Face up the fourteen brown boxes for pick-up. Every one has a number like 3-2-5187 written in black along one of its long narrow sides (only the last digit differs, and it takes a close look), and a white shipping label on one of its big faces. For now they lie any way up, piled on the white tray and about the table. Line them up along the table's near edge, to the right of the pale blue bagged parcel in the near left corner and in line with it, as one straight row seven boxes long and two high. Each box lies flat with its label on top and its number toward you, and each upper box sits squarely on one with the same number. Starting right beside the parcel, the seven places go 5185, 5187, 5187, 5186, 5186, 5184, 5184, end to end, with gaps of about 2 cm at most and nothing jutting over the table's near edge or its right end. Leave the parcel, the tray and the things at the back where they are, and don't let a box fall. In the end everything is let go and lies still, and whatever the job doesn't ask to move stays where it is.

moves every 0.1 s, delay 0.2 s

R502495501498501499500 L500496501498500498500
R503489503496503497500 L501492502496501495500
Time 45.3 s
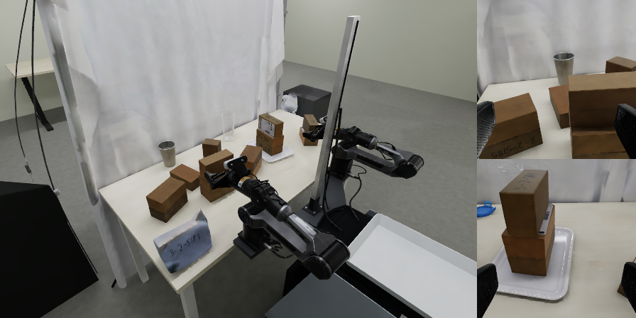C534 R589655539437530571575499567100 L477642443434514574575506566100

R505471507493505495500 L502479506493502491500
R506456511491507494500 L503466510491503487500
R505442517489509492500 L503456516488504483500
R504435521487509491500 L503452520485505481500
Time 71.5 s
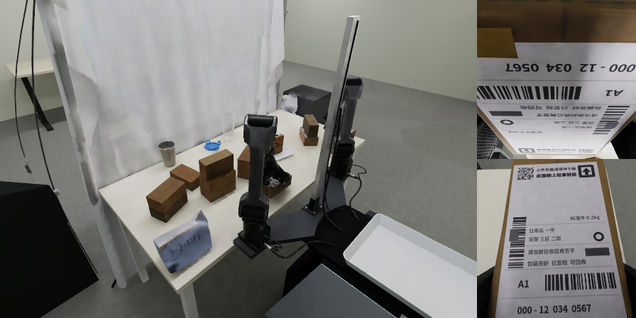C534 R649687583550571550570502428083 L549688487537586534428504569084

R500504502 L500505500
R501509502 L499510501
R502517502 L499515501
R502523501499500501490 L499518500
R502521500 L499516499
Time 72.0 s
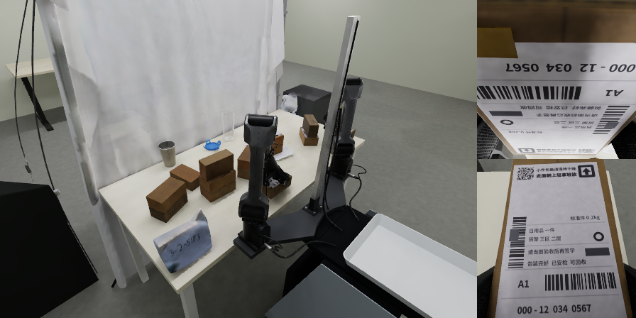C534 R649687584550570551570502429083 L549690487537586534428503570084

R502517498 L499513497
R502512497499502501518 L499508495499499500516
R502508496499502501518 L498505494499499500516
R502506496498502501511 L499504494498500501511
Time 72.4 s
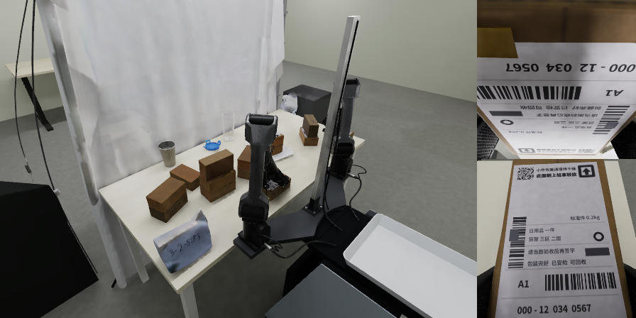C534 R649692585549570552571502430086 L549694489537586535428502569085

R501508495498501502500 L499504493
R498503493 L497497492498500500500
R494498490498502502500 L495489492500501500500
R485488482498501502500 L491474485
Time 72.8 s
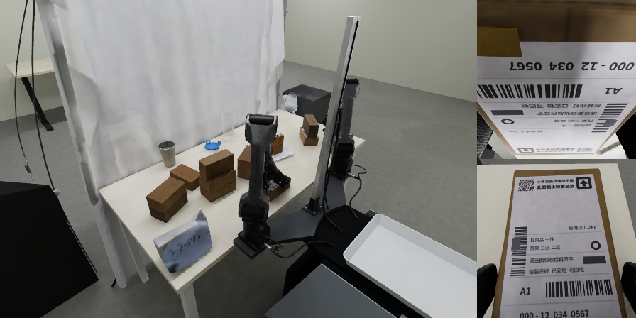C534 R649692586549569552571502430099 L549694489536586536427502568098

R476480473497501503500 L486463478498501499500
R472470464499499502500 L486455479498500499500
R472463457501497500500 L488452483
R469457466508487498490 L492464487
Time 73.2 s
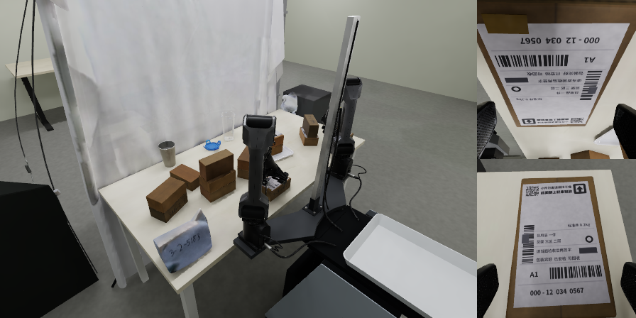C534 R645685582550569553570504429099 L546684487537585538428501569098

R467453477515478496490 L495475492
R455455490518468497494 L497488494
R444459498519461497500 L499495496
R434469502514456493500 L499498498
